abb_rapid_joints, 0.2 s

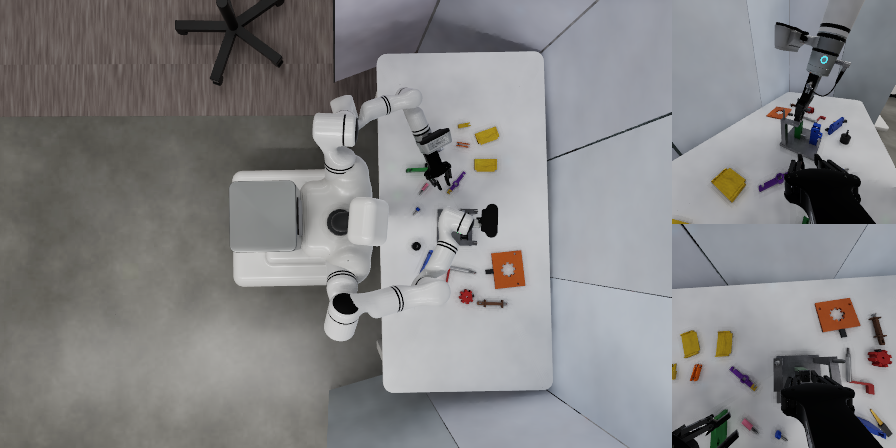R joints 81 115 -131 -50 -129 -75 249, 414 -9 104, 27 -2 -96, -5 -100 1, 25. L joints -6 -116 70 64 99 78 -78, 345 133 100, 41 -79 -46, -89 -46 0, 20. Camera -17 -50 2007, 0 3 -100, 100 -2 0
T_ROB_R: MoveAbsJ [80.7,114.6,-131.1,-49.9,-129.0,-75.0,248.5], vmax, fine, tool0;
T_ROB_R: g_MoveTo 24.6;
T_ROB_L: MoveAbsJ [-6.1,-116.1,70.2,63.9,99.4,78.2,-78.4], vmax, fine, tool0;
T_ROB_L: g_MoveTo 20.1;

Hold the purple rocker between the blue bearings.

T_ROB_R: MoveAbsJ [80.4,114.4,-131.2,-50.4,-129.1,-75.1,248.7], vmax, fine, tool0;
T_ROB_R: g_MoveTo 30.9;
T_ROB_L: g_MoveTo 20.0;
